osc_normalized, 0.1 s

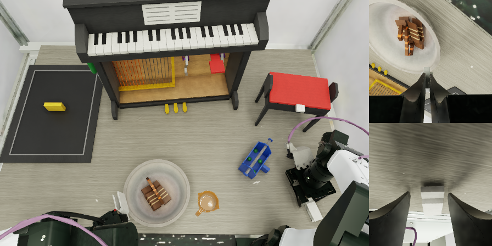R 141 -432 18, -11 -5 -99, 27 -96 1, 54. L 72 92 154, 15 -33 -93, -45 82 -36, 8. Camera 12 -44 826, 43 -2 -90, 0 -100 2

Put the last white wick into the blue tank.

[0.002, -0.001, -0.003, 0.005, 0.007, 0.000, -0.24, 0.024, -0.068, 0.040, -0.081, 0.023, 0.085, 1.00]
